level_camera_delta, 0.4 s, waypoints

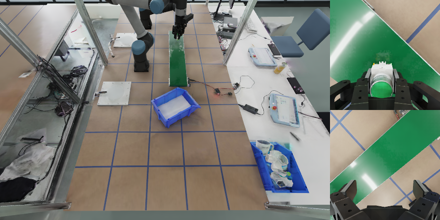R 110 669 1065, 2 100 -3, -66 -1 -75, 85. L 126 878 1370, 0 100 0, 65 0 -76, 28. Camera 996, 0 86 50, 100 0 0

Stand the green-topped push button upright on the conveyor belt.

R500500500 L497506497501500500472
